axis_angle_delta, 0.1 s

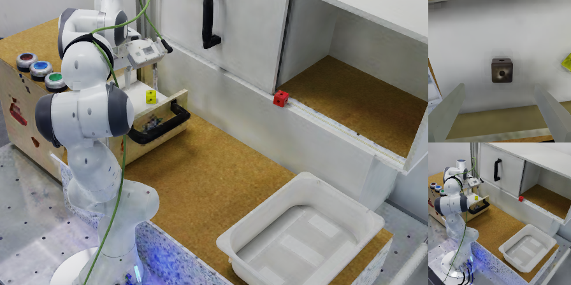R 309 -283 211, -1 0 -100, -12 -99 0, 78. Camera -865 636 1242, 49 -59 -64, -74 -67 5

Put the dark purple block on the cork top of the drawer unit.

position: -0.1 0.0 -0.2; rotation: 0.23 -0.97 0.05 0.3; gripper: 7.9
